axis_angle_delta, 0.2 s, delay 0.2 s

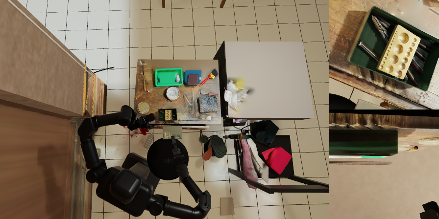R 448 -142 60, 76 64 0, 1 0 100, 4. L 482 66 143, 33 -27 -90, -65 -76 0, 60. Camera 393 -97 1499, 16 8 -98, 44 -90 0

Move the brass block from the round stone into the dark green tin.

right position: 0.0 0.0 0.0; rotation: 0.03 -0.84 -0.54 0.1; gripper: 0.0
left position: -0.3 0.0 0.1; rotation: 0.14 0.26 -0.95 1.3; gripper: 6.0
